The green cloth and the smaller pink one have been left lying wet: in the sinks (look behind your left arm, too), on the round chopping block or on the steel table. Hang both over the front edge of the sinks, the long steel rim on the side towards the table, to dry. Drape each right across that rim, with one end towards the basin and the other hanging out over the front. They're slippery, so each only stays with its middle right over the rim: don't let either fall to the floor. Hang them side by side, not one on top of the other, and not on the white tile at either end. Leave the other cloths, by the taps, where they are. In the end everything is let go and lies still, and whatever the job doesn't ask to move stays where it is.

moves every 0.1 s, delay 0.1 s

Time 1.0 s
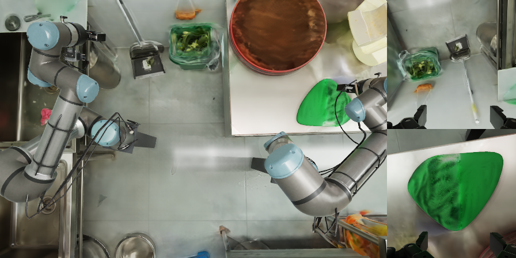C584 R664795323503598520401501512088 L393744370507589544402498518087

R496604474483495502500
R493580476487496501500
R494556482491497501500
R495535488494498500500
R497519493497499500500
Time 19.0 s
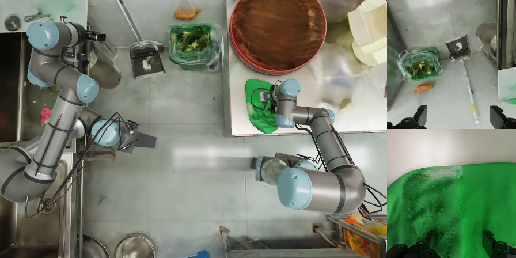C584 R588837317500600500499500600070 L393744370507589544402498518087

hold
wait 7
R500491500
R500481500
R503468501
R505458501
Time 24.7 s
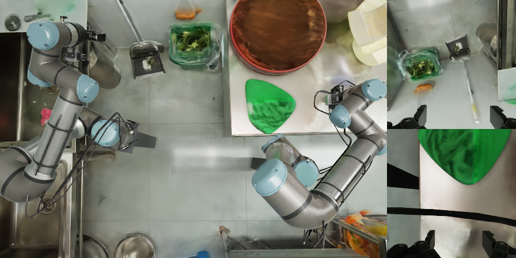C584 R646802306500600500499500600070 L393744370507589544402498518087

R524495496
R524494496
R525494496
R525494496
R522495496
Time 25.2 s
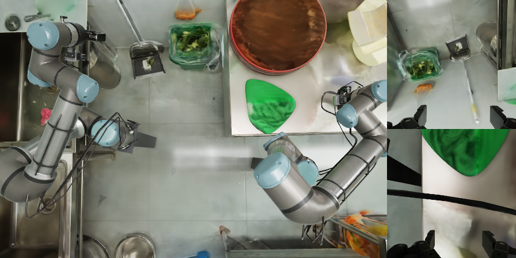C584 R653800305500600500499500600070 L393744370507589544402498518087

R522495496
R522495496
R523495496
R524495496
R524495496
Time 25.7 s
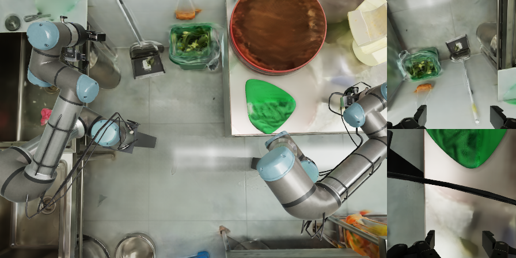C584 R660798304500600500499500600070 L393744370507589544402498518087

R525494496
R525494496
R522495496
R522495496
R522495496
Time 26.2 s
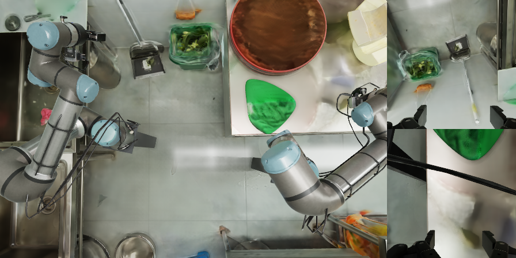C584 R667797302500600500499500600070 L393744370507589544402498518087

R523495496
R524495496
R524494496
R525494495
R524494495
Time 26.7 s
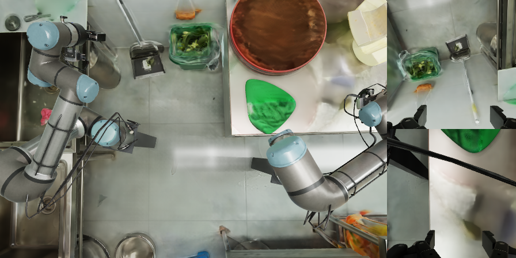C584 R674795301500600500499500600070 L393744370507589544402498518087

R522495496
R521496496
R519496497
R518496497
R516496497
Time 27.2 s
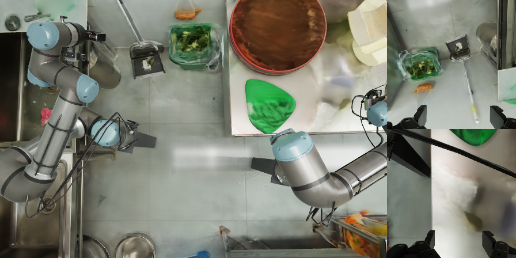C584 R680794300500600500499500600070 L393744370507589544402498518087

R515497497
R514497497
R513497498
R511497498
R510498498
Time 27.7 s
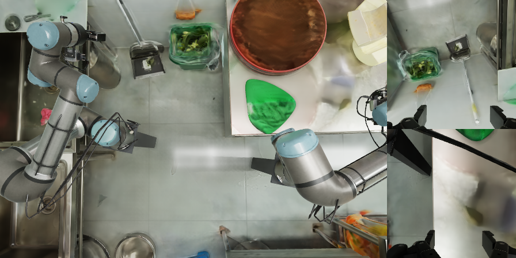C584 R684793299500600500499500600070 L393744370507589544402498518087

R509498498
R508498498
R508498498
R507498498
R506499499
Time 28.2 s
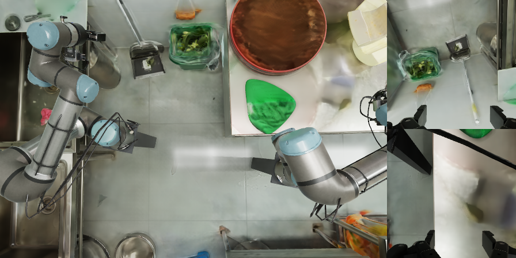C584 R687792298500600500499500600070 L393744370507589544402498518087

R506499499
R505499499
R505499499
R505499499
R505499499
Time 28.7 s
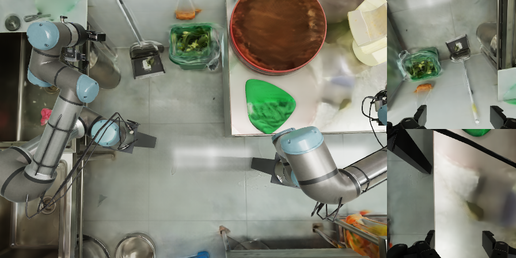C584 R688792298500600500499500600070 L393744370507589544402498518087

R505499499
R505499499
R505499498
R504499498
R504499498
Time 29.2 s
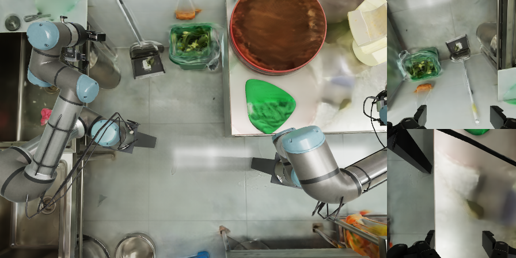C584 R690792298500600500499500600070 L393744370507589544402498518087

R504499499
R503499499
R502500499
hold
hold
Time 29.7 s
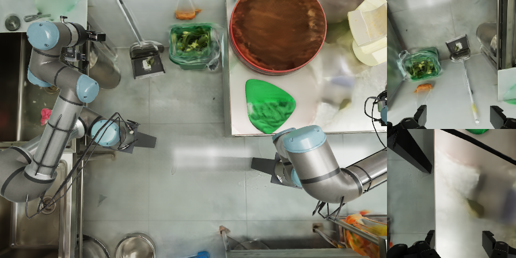C584 R690792298500600500499500600070 L393744370507589544402499518087

hold
L498501501500499500500
L493504504499495499500
L485509508498488497500
L474515513497480495500
L462523517495471493500
L449530520494462491500
L435537521493454489500
L421544519493446488500
